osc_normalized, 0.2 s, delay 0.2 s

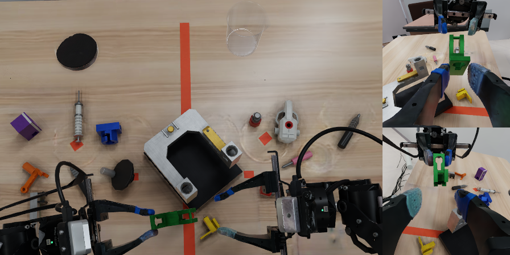R 200 -47 181, -2 99 -10, 98 4 18, 38. L 193 49 171, 13 -99 2, -98 -13 -14, 20. Camera 129 -4 816, 30 -1 -95, -4 -100 0

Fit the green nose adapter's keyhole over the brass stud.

[-0.003, -0.004, -0.001, -0.011, 0.002, 0.006, 0.19, 0.001, -0.046, 0.026, -0.021, -0.034, -0.067, 1.00]
